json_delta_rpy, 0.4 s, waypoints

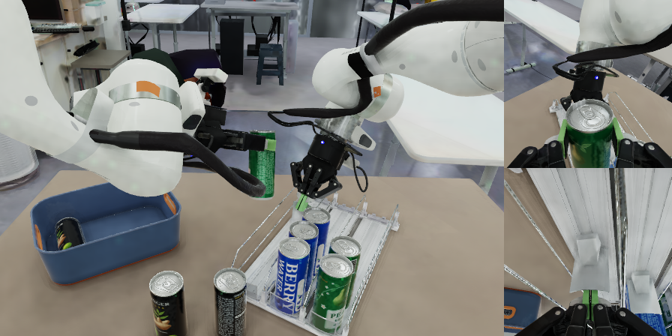R 551 -117 73, -35 38 -86, -68 -74 -5, 0. L 516 -22 239, 47 -82 -33, -77 -56 30, 53. Camera -153 9 562, 87 -1 -49, 0 -100 3

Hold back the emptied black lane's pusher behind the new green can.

{"right": {"position": {"x": 12.5, "y": -6.7, "z": 0.1}, "rotation": {"roll": 1.4, "pitch": 1.7, "yaw": -4.9}, "grip": 0.00}, "left": {"position": {"x": -6.0, "y": -43.6, "z": -11.3}, "rotation": {"roll": -0.7, "pitch": -9.3, "yaw": -5.0}, "grip": 0.30}}
